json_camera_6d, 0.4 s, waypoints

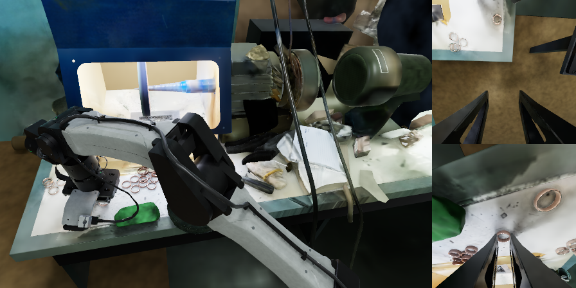R -270 131 617, -8 61 79, -100 -6 -5, 22. L -453 109 444, 9 72 69, 27 65 -71, 49. Camera 549, 9 -73 -67
{"right": {"position": [-0.270, 0.131, 0.617], "rotation": [-0.020, 0.793, -0.609, -0.997, -0.062, -0.049], "gripper": 0.022}, "left": {"position": [-0.453, 0.109, 0.444], "rotation": [0.959, -0.251, 0.132, 0.269, 0.652, -0.709], "gripper": 0.049}}

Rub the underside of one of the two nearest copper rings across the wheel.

{"right": {"position": [-0.257, 0.109, 0.592], "rotation": [-0.014, 0.789, -0.614, -0.998, -0.051, -0.042], "gripper": 0.018}, "left": {"position": [-0.453, 0.109, 0.444], "rotation": [0.959, -0.246, 0.138, 0.269, 0.651, -0.710], "gripper": 0.049}}
